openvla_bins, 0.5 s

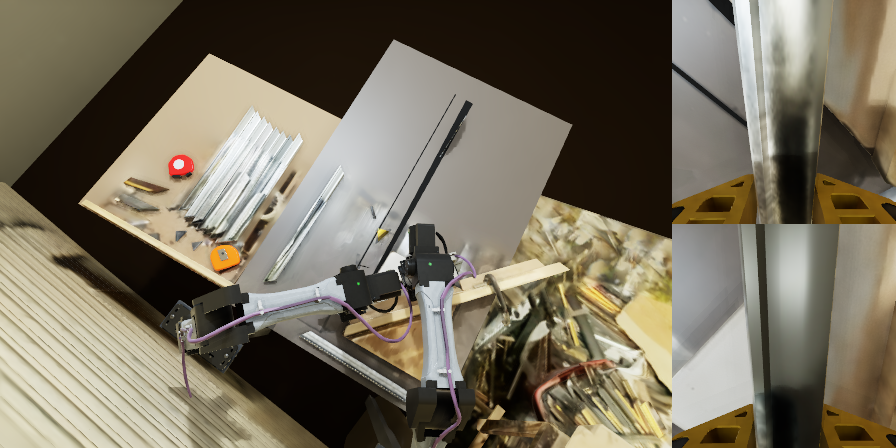R 196 143 956, 8 24 97, 28 93 -25, 22. L 28 188 937, -2 26 97, 28 93 -25, 22. Camera 1017, 0 -25 -97

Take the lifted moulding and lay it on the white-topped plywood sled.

128 128 128 128 128 128 0 128 128 128 128 128 129 125
